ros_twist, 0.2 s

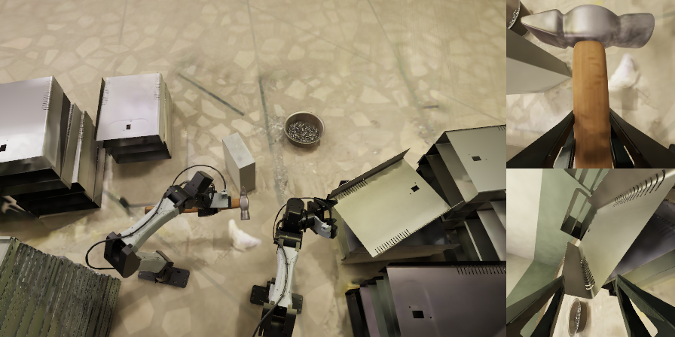R 276 -368 290, 54 -82 -18, -53 -16 -83, 71. L 257 57 197, 35 -39 -85, -93 -27 -26, 39. Camera -258 -193 1364, 52 11 -85, 21 -98 0

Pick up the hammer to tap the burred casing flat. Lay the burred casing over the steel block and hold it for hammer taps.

right_twist: {linear: {x: -0.026, y: 0.017, z: -0.101}, angular: {x: 0.12, y: -0.60, z: -0.27}}
right_gripper: {position: 0.072}
left_twist: {linear: {x: 0.000, y: 0.000, z: -0.002}, angular: {x: 0.00, y: 0.00, z: 0.00}}
left_gripper: {position: 0.000}
